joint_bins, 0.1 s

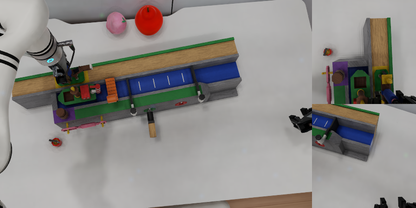R joints 6 53 -108 -120 70 61 14, 291 -315 171, 32 14 -94, 41 -91 0, 28. L joints -72 -90 108 30 120 86 72, 471 236 171, 7 0 -100, 99 7 7, 34. Camera 165 48 932, 25 -3 -97, -12 -99 0

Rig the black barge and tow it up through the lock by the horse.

128 128 128 128 128 128 128 113 127 128 128 128 128 128 128 144
